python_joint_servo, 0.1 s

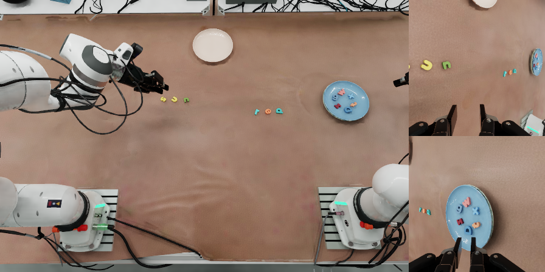R joints -32 22 -7 -111 35 101 -58, 464 -722 156, 1 68 -74, 1 -74 -68, 17. L joints 1 0 -23 -140 -67 135 30, 434 214 192, 0 -69 -72, 0 -72 69, 35. Camera -36 52 1027, 32 1 -95, -1 -100 -1
right.servo_j([-0.565, 0.378, -0.124, -1.942, 0.616, 1.763, -1.006])
right.gripper.move(0.017)
left.servo_j([0.011, 0.008, -0.395, -2.441, -1.164, 2.361, 0.515])
left.gripper.move(0.035)

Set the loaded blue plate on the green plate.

right.servo_j([-0.565, 0.367, -0.132, -1.943, 0.605, 1.750, -0.988])
right.gripper.move(0.016)
